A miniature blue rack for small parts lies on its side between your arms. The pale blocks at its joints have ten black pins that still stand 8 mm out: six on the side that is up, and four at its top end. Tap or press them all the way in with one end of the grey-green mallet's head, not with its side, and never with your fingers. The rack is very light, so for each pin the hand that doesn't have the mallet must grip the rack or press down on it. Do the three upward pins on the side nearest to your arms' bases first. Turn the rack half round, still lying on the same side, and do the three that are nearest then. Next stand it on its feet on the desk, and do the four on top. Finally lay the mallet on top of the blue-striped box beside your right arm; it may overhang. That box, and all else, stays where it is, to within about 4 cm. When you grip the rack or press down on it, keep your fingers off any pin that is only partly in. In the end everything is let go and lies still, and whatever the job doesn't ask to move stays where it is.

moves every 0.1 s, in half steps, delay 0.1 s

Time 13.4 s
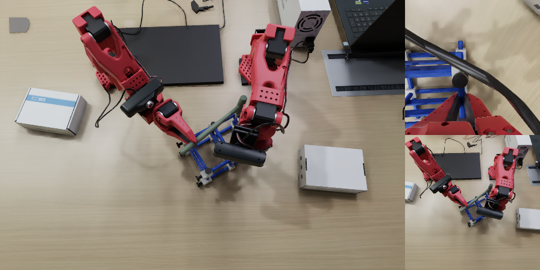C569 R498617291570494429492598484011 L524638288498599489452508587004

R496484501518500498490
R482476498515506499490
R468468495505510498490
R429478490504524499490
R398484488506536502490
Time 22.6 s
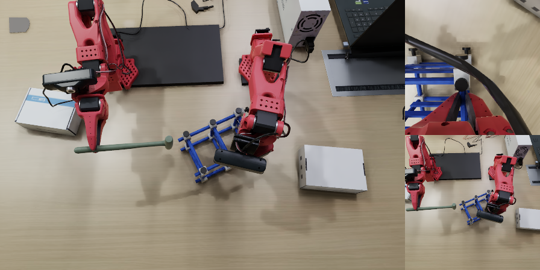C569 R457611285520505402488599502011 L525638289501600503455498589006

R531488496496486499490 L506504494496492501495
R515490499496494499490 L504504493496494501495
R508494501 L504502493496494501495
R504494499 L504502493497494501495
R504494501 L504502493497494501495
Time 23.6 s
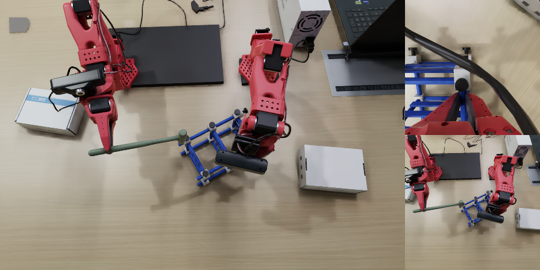C569 R460610285524504403488599501011 L525638289501600501453499588006

hold
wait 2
R505506510498496499490
R508514520498494499490
R506526515
R502530505
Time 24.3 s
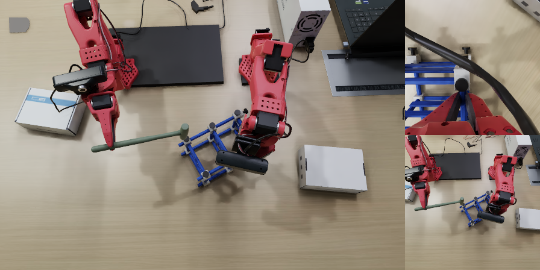C569 R461611287527500404489599497011 L525638289501600501453499588006

R501540503503500503490
R499552502504500506490
R499550502502500511490
R499546502501500515490
R499538502504500512490
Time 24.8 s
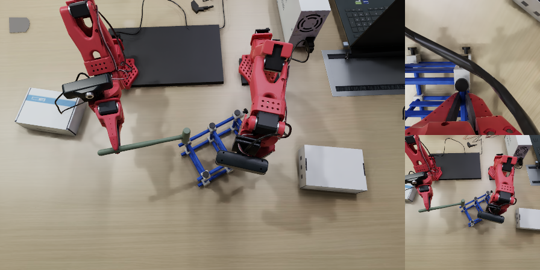C569 R461618287527495404487599491011 L525638289501600501453499588006

R497530503510500508490
R501502504513500500490
R505478504515498493490
R537466504510484495490
R567460502503470499490
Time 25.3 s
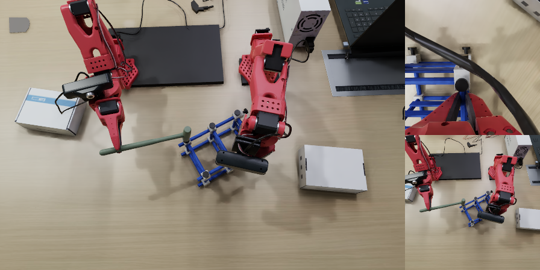C569 R464616288533502405488599498011 L525638289501600501453499588006

R576472501498468499490
R573494502500470500490
R542516502504484501490
R511516499
R499534497499500502490
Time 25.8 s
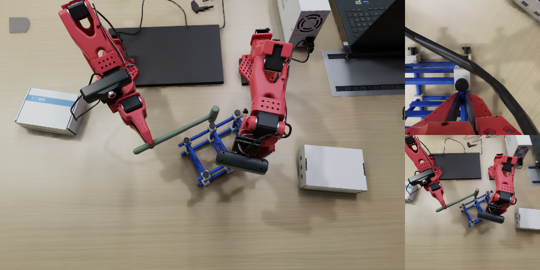C569 R478613288551499414490599494011 L525638289501600501453499588006

R498546499500502506490
R497550501500502513490
R496546501497502514490
R496536501502502511490
R497526503505500510490
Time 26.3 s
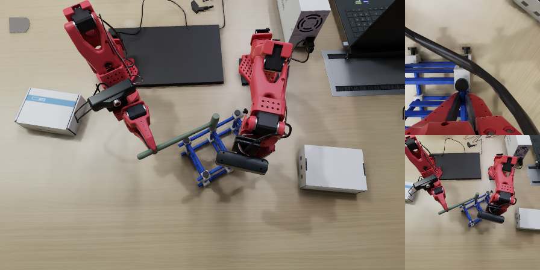C569 R479618287551494414490599488011 L525638289501600501453499588006

R499500502509500503490
R503478503516498495490
R538466507512486496490
R573458508502474501490
R581474509500472500490
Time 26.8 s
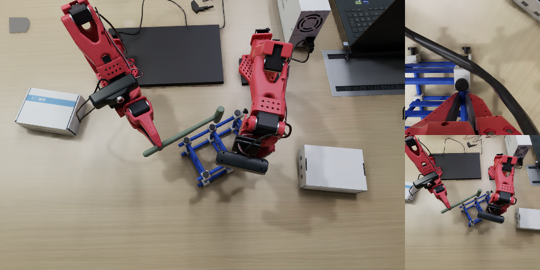C569 R488611289561500421491599493011 L525638289501600501453499588006

R577494510500476500490
R543518504501486503490
R511520499
R498534499
R496546499500502506490
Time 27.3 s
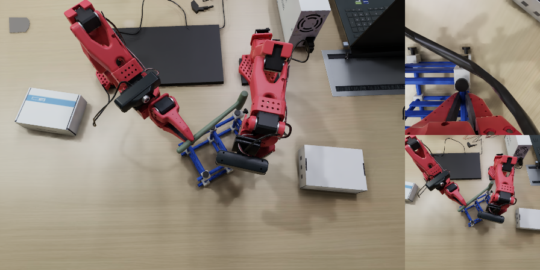C569 R497614290568499427492599491011 L525638289501600501453499588006

R496552499498502512490
R496548499494500513490
R496534501496502511490
R496526501503500510490
R496504501511500504490
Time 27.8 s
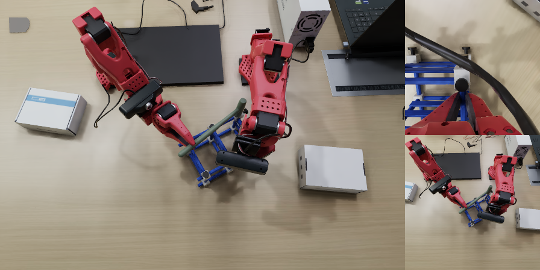C569 R497618290568496427492599486011 L525638289501600501453499588006

R496482501515500499490
R482472498511506499490
R470468496503510499490
R430478493504522501490
R400482491503534503490
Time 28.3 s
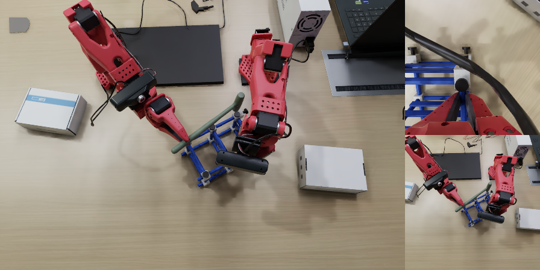C569 R487609289560498420492599491011 L525638289501600501453499588006

R381494489503544503490
R376508491505548504490
R373516494507554504490
R374516497509556503490
R374520499512558502490
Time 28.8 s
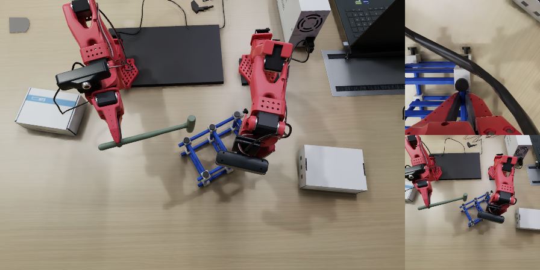C569 R458608287522500403489599498011 L525638289501600501453499588006

R375524501514560503490
R402524502513546500490
R429518503511534499490
R464514500508516501490
R489512501506504500490
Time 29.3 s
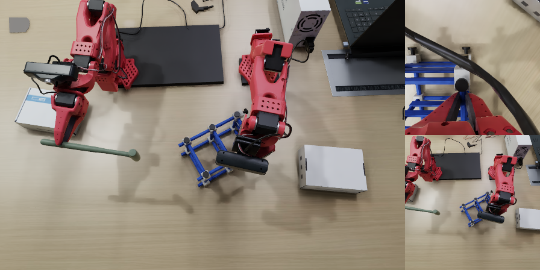C569 R436612287486507401490599509011 L525638289501600501453499588006

R497510501
R498508499
R498508499
R497510501
R497506501
R498504499
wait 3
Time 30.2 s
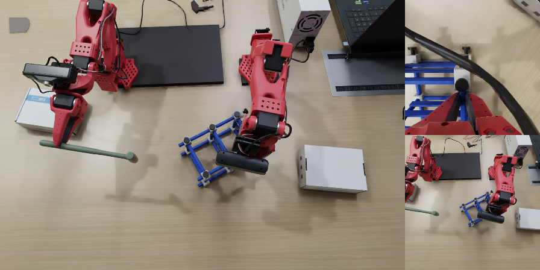C569 R436612287486508401490599510011 L525638289501600501453499588006

hold
R500498500 L500494500
R501494498 L500488500
R499488496 L496474501493512502495
R501478492497498501490 L489462501486522504495
R501470490494498500490 L478452501475542504495
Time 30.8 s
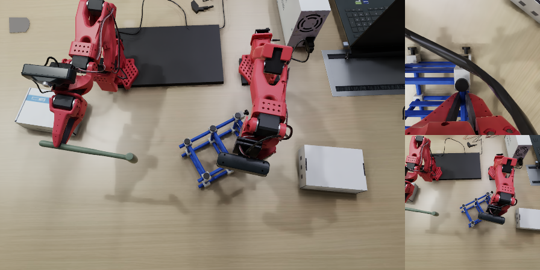C569 R435610286486509401490599510011 L525635288500600497460502592006

R503472491 L466444501463562504495
R503470491497498501490 L456448500454576503495
R503470491496498501490 L455452501449580499495
R504470489 L454452503446578496495
R504470489497498501490 L454452505448576493495
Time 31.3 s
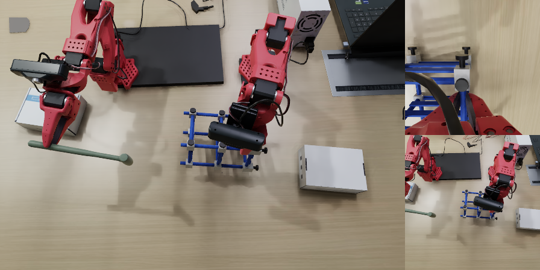C569 R435604284485507401490599509011 L516626287488592462523540589006

R505468491495498502490 L453444503444574489495
R505468491496496501490 L453438503441572486495
R506470489496498501490 L454436503438568485495
R506470489496496501490 L454434505434564484495
R506470489 L453442507433560481495
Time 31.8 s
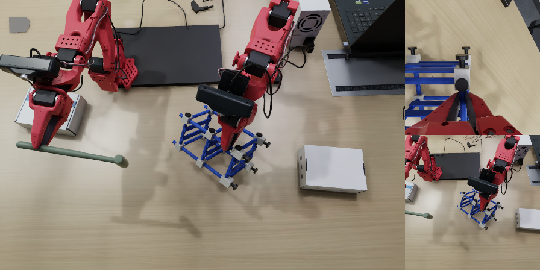C569 R435598281486505401490599507011 L507616286471572437569562539006

R508468490496496501490 L453446507431556478495
R507470492494496500490 L457462508430550476495
R505470491 L454472510427546477495
R506470489 L456490512426542475495
R508470490495496502490 L456500512424536476495
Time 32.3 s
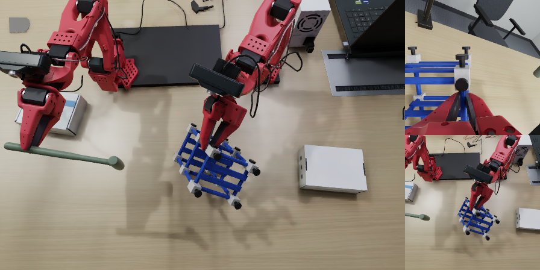C569 R435592279487504401489599505011 L497613285452537421585543469006

R515478486496492501490 L458516511427530477495
R523484483496490501490 L459532509432524477495
R534492476497486501490 L467536510449516482495
R540498471498484499490 L475526511461512491495
R541500472496484501490 L482516509475508498495
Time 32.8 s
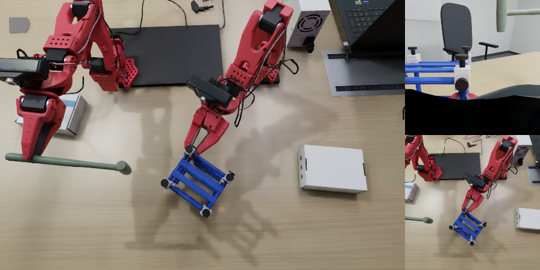C569 R442591273497505400489599505011 L490623285442503419581502442006

R539500473494486500490 L487510508489506501495
R530498481496488501490 L489504509496504501495
R520492490496492501490 L489502509
R512488496494496500490 L489500509
R507490498494498500490 L489500507
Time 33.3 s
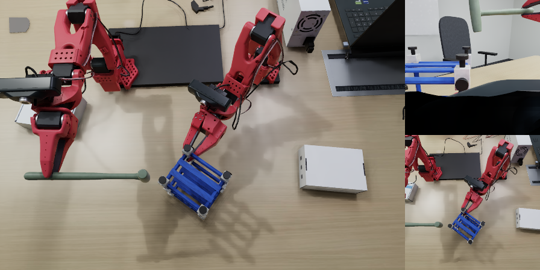C569 R446592269503504400488599504011 L490624285442499419581501442006

R504490499 L489500507
R506492500 L489498509
R506492502 L489498509
R506492502 L489498509
R504492501 L491498507
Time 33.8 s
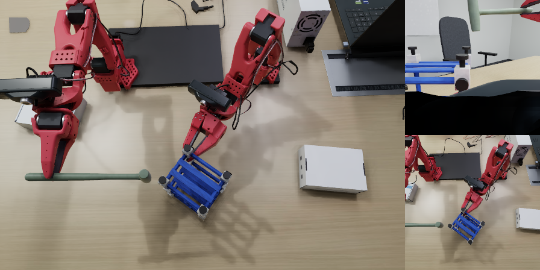C569 R447592269503503400488599503011 L489624285441499419581500441006

R502496501 L494498504
L497498501
L497498501
hold
R511506498500496500490
R523512495500492500490
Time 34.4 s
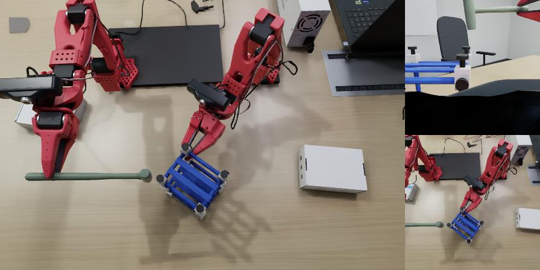C569 R449591269506500400489599500011 L489624286441499420580500441006

R518522498502494501490
R507530498
R501540498
R500546500503500503490
R500550500503500510490
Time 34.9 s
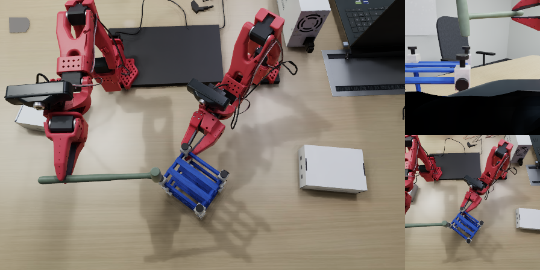C569 R450597268508499400488599498011 L489624286440499420580500440006

R500546500504500514490
R498538499507500509490
R496534499511502504490
R501506496510500495490
R505482491513498487490
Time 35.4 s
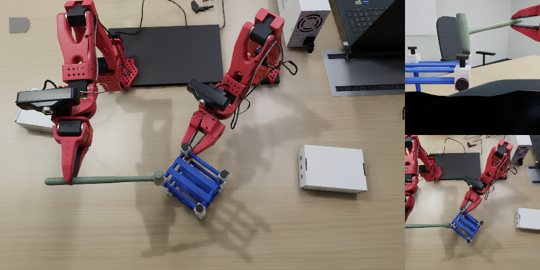C569 R451598269508496400484599494011 L489624286440500420580500440006

R538470456511488491490
R574454426501478496490
R582474421501478498490
R573490428498482499490
R541506461500490500490
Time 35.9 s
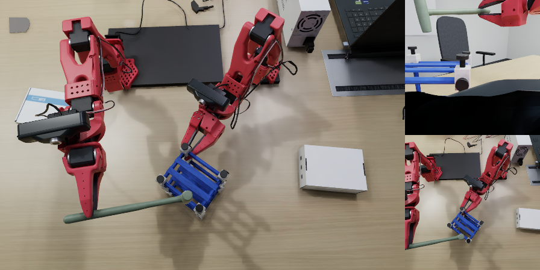C569 R468594251524502403488599499011 L489624286440500420580500440006

R511512493
R496528499
R496540501501500503490
R496542501501500509490
R497542501500500513490
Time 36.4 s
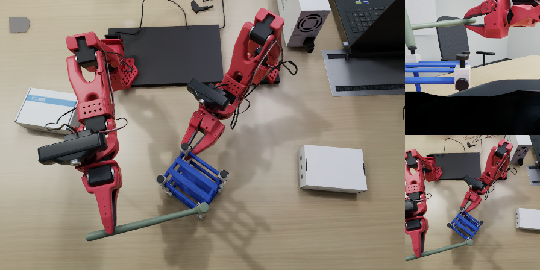C569 R469598251525498403488599495011 L489624286440500420580500440006

R496536499505500510490
R496530499508502507490
R500502500510500497490
R502482501514500490490
R524464521509492493490
